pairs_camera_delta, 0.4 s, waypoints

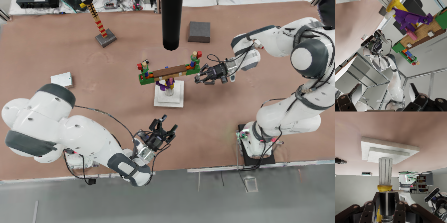R 176 -190 1109, -92 34 21, 29 93 -23, 28. L 20 43 930, 63 -77 11, -60 -57 -55, 84. Camera 1164, 0 -29 -96

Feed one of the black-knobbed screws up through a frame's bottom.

R: position x=-27 y=-10 z=-19 rotation rx=-3.8 ry=-1.6 rz=+3.9 grip=-28 | L: position x=+0 y=+0 z=+0 rotation rx=+0.0 ry=+0.0 rz=+0.0
